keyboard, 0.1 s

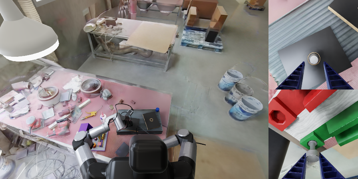R 184 1182 167, 17 95 -25, 84 -1 54, 26. L -22 1071 542, 30 84 46, 83 0 -55, 41. Camera 1234, 1 75 66, 100 -2 0

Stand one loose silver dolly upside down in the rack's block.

R> x14 L> d1 f2 w1
